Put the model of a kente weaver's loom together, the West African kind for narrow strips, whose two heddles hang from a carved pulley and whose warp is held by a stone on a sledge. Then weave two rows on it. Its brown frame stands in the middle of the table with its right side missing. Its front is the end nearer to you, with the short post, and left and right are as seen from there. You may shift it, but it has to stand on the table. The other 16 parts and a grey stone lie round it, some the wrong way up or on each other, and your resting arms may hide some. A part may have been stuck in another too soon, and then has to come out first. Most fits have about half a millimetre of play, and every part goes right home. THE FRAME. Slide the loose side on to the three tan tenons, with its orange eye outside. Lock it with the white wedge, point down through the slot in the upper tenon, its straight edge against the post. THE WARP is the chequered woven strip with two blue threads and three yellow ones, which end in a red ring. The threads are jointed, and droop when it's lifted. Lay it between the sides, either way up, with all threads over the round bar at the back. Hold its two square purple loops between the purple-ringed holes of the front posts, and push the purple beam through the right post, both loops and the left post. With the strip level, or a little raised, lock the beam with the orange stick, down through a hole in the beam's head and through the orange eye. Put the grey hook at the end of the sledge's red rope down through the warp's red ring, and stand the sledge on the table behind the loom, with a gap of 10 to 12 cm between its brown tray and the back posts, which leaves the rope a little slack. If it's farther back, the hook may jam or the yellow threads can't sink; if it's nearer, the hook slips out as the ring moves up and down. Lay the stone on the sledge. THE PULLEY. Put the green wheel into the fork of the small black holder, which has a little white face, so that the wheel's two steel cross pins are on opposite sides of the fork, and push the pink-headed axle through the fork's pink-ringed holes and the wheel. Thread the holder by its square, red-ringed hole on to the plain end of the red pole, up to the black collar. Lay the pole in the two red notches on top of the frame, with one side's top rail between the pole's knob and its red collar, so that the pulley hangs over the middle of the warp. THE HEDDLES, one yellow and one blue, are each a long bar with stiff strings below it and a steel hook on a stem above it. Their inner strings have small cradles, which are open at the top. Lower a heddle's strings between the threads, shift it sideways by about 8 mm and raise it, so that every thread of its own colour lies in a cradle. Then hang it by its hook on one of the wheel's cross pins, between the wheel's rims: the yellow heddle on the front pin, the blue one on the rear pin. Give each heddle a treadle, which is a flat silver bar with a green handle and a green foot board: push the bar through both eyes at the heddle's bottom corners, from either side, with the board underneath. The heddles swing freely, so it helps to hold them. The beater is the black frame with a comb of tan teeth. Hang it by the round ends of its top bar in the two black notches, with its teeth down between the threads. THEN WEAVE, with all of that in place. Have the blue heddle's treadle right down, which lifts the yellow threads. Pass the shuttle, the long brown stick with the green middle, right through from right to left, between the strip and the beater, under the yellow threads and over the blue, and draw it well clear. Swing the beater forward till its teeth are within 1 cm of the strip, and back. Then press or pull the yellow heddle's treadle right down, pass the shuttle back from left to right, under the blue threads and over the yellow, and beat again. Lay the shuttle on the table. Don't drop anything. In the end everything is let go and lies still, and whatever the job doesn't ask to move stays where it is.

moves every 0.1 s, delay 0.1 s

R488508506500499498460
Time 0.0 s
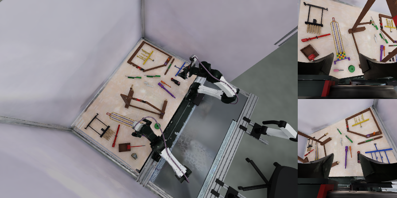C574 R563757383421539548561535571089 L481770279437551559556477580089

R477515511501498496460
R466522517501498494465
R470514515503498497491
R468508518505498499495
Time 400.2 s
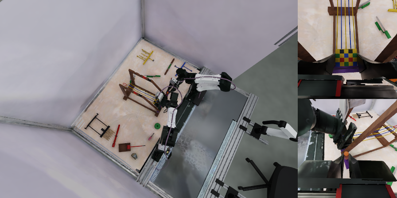C574 R538786345428521434432501574014 L516797332428553545551496586072

R502496499500511499490
R499496499499509498490
R498497499498501497490
R499497499498496498490
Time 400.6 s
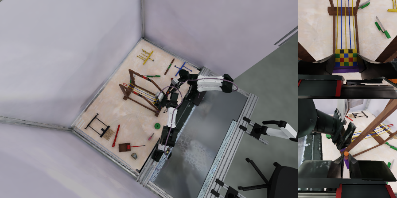C574 R539785345423521440439498579014 L516797332428552545551496586072

R499496499498496498490
R500494498498496499490
R501492498499497500490
R501494498
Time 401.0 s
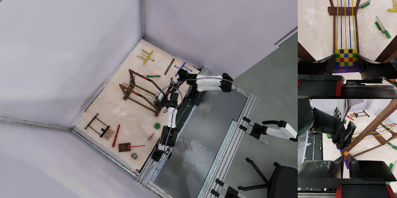C574 R538786345425522438437500577014 L516797332428553545551496586072

R501494498
R501494498
R501494498
R501494498
R501494498
R501494498
R501494498
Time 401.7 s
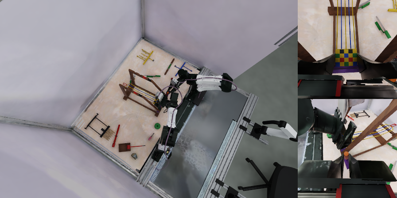C574 R538786345425522438436499577014 L516797332428553545551496586072

R501495498
R501496498
R501497498
R501497498
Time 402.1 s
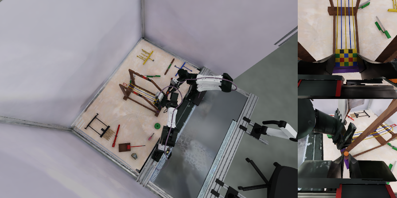C574 R538785345425522437436500577014 L516797332428553545551496586072

R501497498
R501498498
R501498498
R501498498
R501498498
R501498498
R501498498
R501498499
R501498499
R501498499
R501498499
R500501499
R500503499
R500503499
R500503499
R500503499
R500503499
R500503499
R500503500
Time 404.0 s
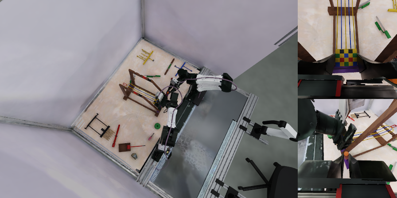C574 R538785344426522437435500576014 L516797332428553545551496586072

R500503500
R500504501
R500504500
R500504501
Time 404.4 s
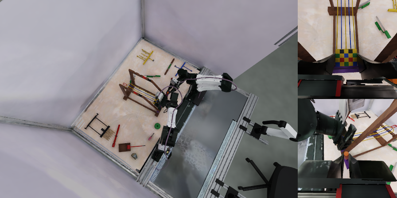C574 R538785344426521436435500576014 L516797332428553545551496586072

R500504501
R500504501
R501504501
R501504501
R501504501
R501504501
R501504501
R501504501
R501504501
R501504501
R501504500
R500503500
R500503501
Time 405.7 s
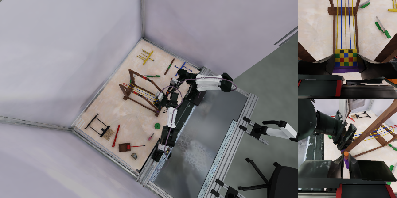C574 R538785344426521436435500576014 L516797332428553545551496586072

R500502501
R500502501
R500504501
R500506501
R500506501
R500505501
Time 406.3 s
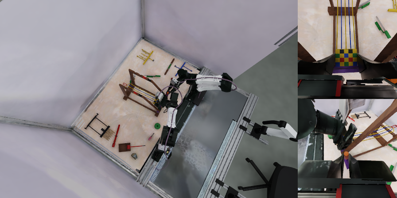C574 R538785344426521436435500576014 L516797332428553545551496586072

R500504501
R500504501
R500504501
R500504501
R500504501
R500503501
R500503501
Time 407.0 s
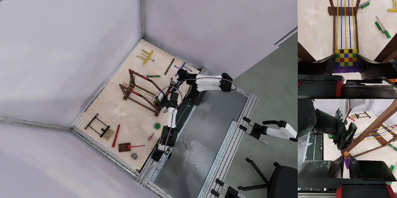C574 R538786344426521436435500576013 L516797332428553545551496586072

R500502501
R500502501
R500502501
R500502501
R500502501
R500502501
R500502501
R500502501
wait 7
R500501501500501499520 L500499500500500500514
R501501501500500500520 L499499500500500500507
R501501501500500500519 L500499500500500500506
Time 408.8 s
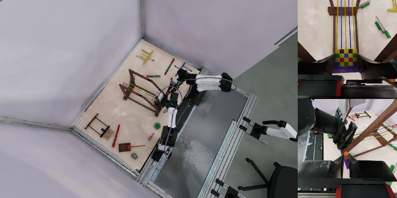C574 R539787344426522436435501576022 L516796332428552545551495586077

R498496502501500503500 L499501497
R496492503501500505500 L501502497
R495491502502500506500 L501502498497501499500
R495490502502500506500 L502502498497501498500
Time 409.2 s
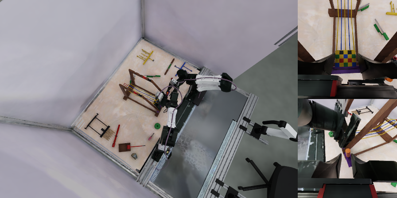C574 R540789344427524436435505576032 L515796332427551545550495586078

R495490501502499507500 L502502498497501498500
R495490501502499507500 L502502498497501498500
R495490501502499507500 L502503497497501499500
R495490501502499507500 L502503497497501499500
R495489501502499507500 L503503498497501499500
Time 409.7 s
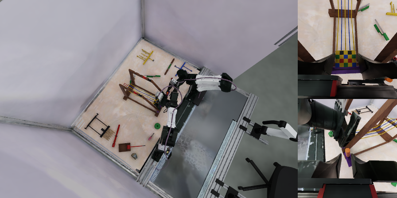C574 R540789344427524436435505576032 L515796332427551545550495587078

R495490501502499506500 L503503498497501499500
R496491501502499505500 L503503498497501498500
R496491501502499505500 L503504498497501498500
R496491501502499505500 L503504498498501498500
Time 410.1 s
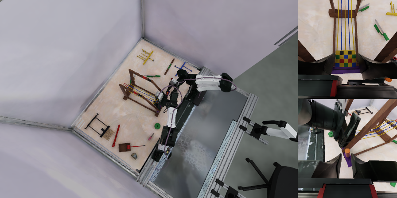C574 R540789344427523436435505576032 L515795332427551545550495587078

R496491501502499505500 L503504498498501498500
R496491501502499505500 L503504498498501498500
R496491501502499505500 L503504498498501498500
R496491501502499505500 L503504498498501498500
R496491501502500505500 L503504498498501498500
R496492501501500505500 L503504498498501498500
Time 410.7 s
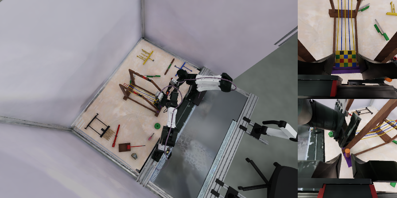C574 R540789344427523436435505576032 L515795332427551545550495587078

R496493501501500504500 L503504498
R497494501501500503500 L502504498
R498496501 L502503498
R499496501 L501502499
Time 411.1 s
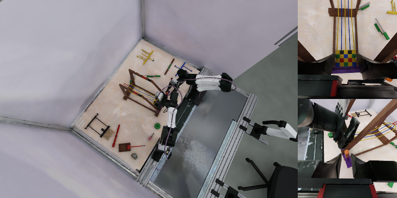C574 R539788344426522436435502576032 L516796332427552545550495587078

R499496500 L501502499
R499496500
R506492507 L508497494
R513488513 L516493490
R512488511 L515493490
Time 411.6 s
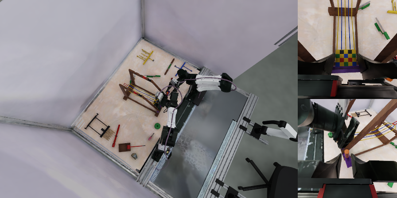C574 R539787346426521437435502576032 L516796332428553544550495587078

R515486508 L517490488
R516490504500496500500 L516488489
R517491505499497499500 L516487489
R513492504 L511488492
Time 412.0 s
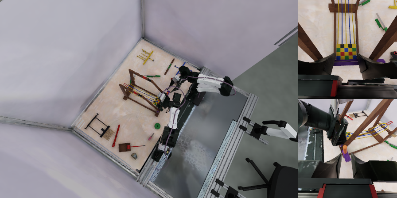C574 R543784350424521438437500578032 L521795329428555544550497586078

R510495497499496499500 L508489493
R507497494499496499500 L507491493
R505496495 L508491494
R503496497 L509491494
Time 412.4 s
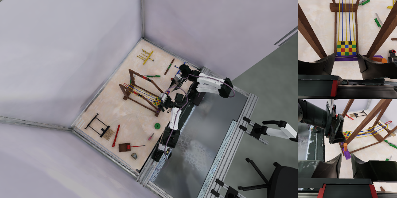C574 R545784351425521437436500577032 L523793327428554543550497587078

R502495498 L510491494
R501495498 L509490495
R501494499 L507490496
R501494499 L504492497502500502500
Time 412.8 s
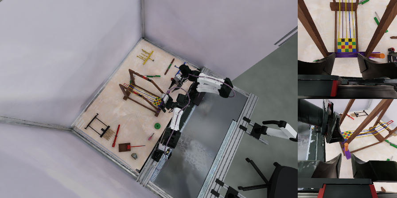C574 R545784351426521437435501576032 L526792325428555543550497587078

R501494499 L501494498502500503500
R501495499 L501494500502500503500
R501495499 L501494500502500503500
R501496499 L501494501502500503500
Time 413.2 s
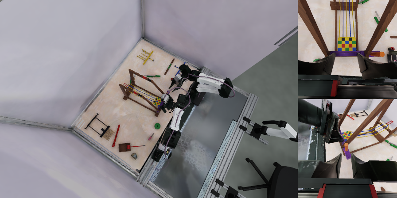C574 R545783351426521436435500576032 L527791324428555543550497587078

R501497499 L501494501502501503500
R500497499 L501494502503501503500
R500497499 L500494501502501503500
R500497499 L500494501502501503500
R500497499 L501494501502501503500
R500497499 L501494501502501503500
R500497499 L500494501502501503500
R500497499 L500494501502501503500
R500497499 L501494501502501503500
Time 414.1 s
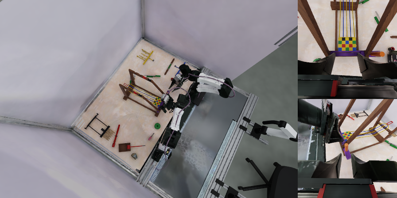C574 R545783351426521436435500576032 L527791324428555543549497587078

L500494501502501503500
L500494501502501503500
L501494501502501503500
L501494501502501503500
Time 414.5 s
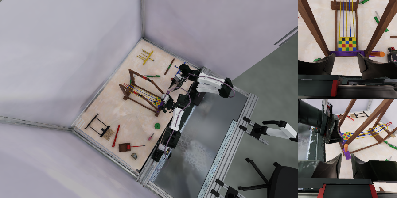C574 R545782351426521436435500576032 L527791324428555543549497587078

L501494501502501503500
L500494501502501503500
L500494501502501503500
L500494501502501502500
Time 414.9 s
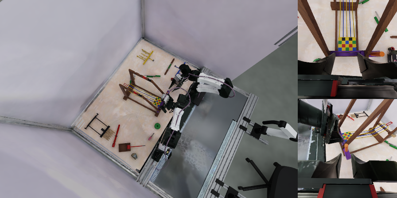C574 R545782351426521436435500576032 L527791324428555543550497587078

L500495501502500502500
L500495501502500502500
L500495501502500502500
R502505506500505494509 L501487490497507504494
R503509513500510487509 L502480479493514505494
R504514519500514481506 L503473468488520506500
R504519524501517477500 L502475461484523507500
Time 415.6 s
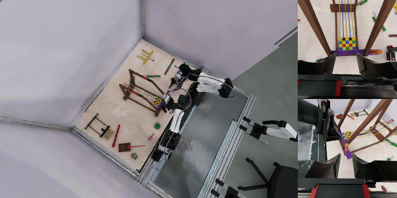C574 R546782352425523438437504578041 L527787322430554547554498584072

R505524525501518475500 L503486463480525508500
R507527525501519473500 L502499465477526509500
R508526526502519473500 L501512470475527510500
R508525527502519473500 L501517476475527509500
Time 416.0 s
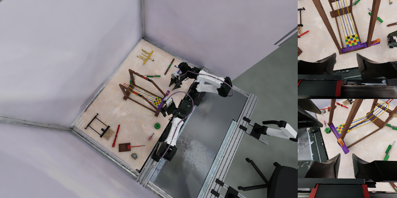C574 R546786357424539448451517585041 L528777313438556555570509571072

R508524528503520473500 L501521481476527508500
R509524528503520473500 L502522487478527507500
R510524527503520473500 L502523489479528506500
R510523527503519473500 L501523491480528506500
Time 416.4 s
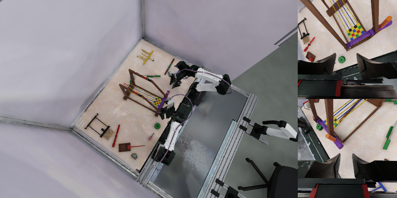C574 R547791364428557460470527592041 L527781306446563556583527549072

R510522527503519473500 L501522492481527505500
R510521527503519474500 L501522492481528505500
R511521526504518474500 L502522492482528505500
R511520525504518474500 L502522492482528505500
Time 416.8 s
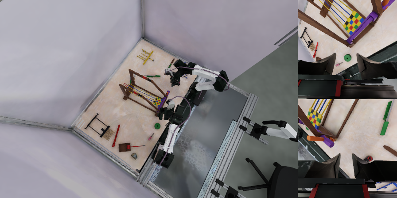C574 R548796371438573471494532595041 L526785302455571555589538523072

R512520525504517474500 L502521492482528504500
R512519524504517474500 L502521493482528504500
R513519524504517474500 L502522492482528504500
R513518524504517474500 L502523491482528504500
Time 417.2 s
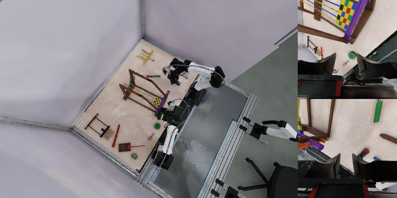C574 R550801377453586480516531594041 L525789299464578551589544496072

R513518523504517473500 L502523490482528504500
R514517523504517473500 L501522490482528504500
R515517523504516473500 L501522489482528504500
R516516522504516473500 L500522487481528504500
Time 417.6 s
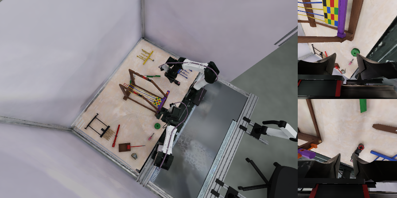C574 R551806384472595485537525589041 L524793297471584546583546469072

R517516523504516473500 L500523486480528504500
R518515523504516473500 L500523485480528504500
R519515523504517472500 L500524484479528504500
R519514523504517472500 L500526483479528504500
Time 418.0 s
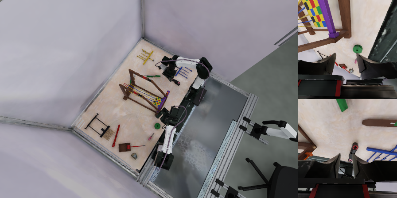C574 R551811390492599488554515583041 L524796294477589539571543445072

R519509517504512478500 L499527482478528504500
R519504510504507484500 L499528482477528504500
R518500504504503490500 L499528482477528504500
R515498503503501492500 L499527482477527504500
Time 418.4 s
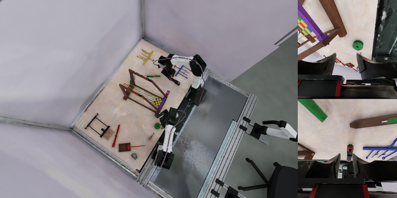C574 R552814394506599488564506577041 L523799291480593531556537426072

R513499504503501494500 L499527481477527504500
R513499504503500494500 L498526480478527504500
R512499504503500494500 L499522483482521502500
R512499504503500494500 L499521483483519502500
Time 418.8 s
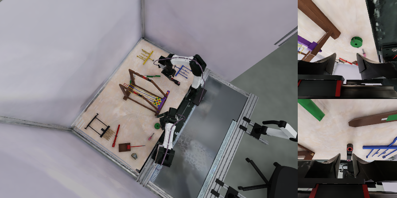C574 R553814394507599488565504576041 L522804288479596518533525409072

R512499504503500494500 L500520484484518501500
R512499504503500495500 L500521483483517501500
R511499504503499495500 L501519485486513500500
R510499503502499495500 L501518485486513500500
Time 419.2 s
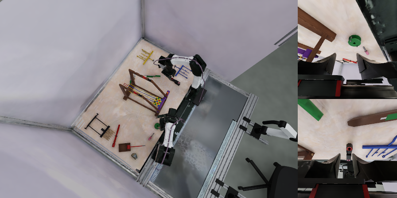C574 R553814394508599489565503576041 L521806286478597513519517403072

R509499503502500496500 L501518484486514501500
R509499502502500496500 L500520483484515501500
R508499503502500496500 L500519483484514501500
R508499503502500497500 L500517485487511500500
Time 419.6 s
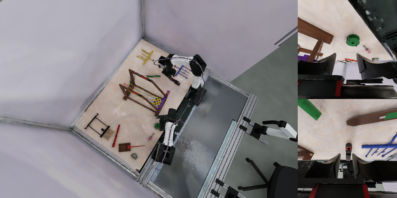C574 R554814394509599489565502576041 L520808285477597508510510401072

R508499502502499497500 L501514486489508499500
R508499502502499497500 L502513487491505499500
R508499502502499497500 L502512487492504499500
R508499502502499497500 L502512487492503499500
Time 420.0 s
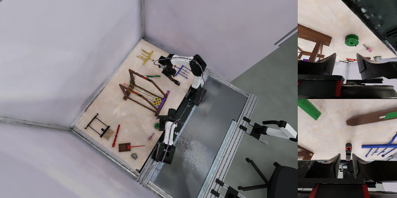C574 R554814394509599490566502576041 L520809284476597506504507400072

R507499502501499497500 L502512487492503499500
R507499502501499497500 L502512487492503498500
R506499501 L502512487492503498500
R505500501 L502512487492503498500
